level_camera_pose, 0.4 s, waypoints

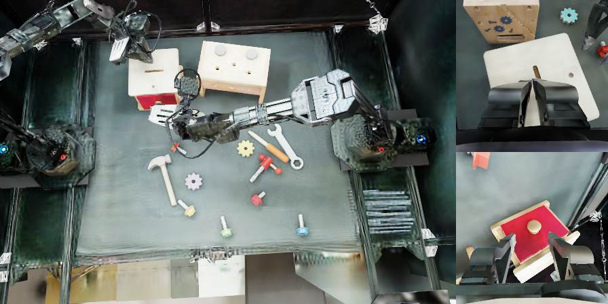R -180 899 397, -47 69 55, -85 -52 -6, 46. L -224 846 536, 58 79 -18, -22 -6 -97, 0. Camera 995, 0 96 29, 100 0 0
R455725349453569555415448494046 L444712384558579482478494403000

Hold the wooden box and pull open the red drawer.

R451728351453569555416447494046 L444711384558579482478494403000
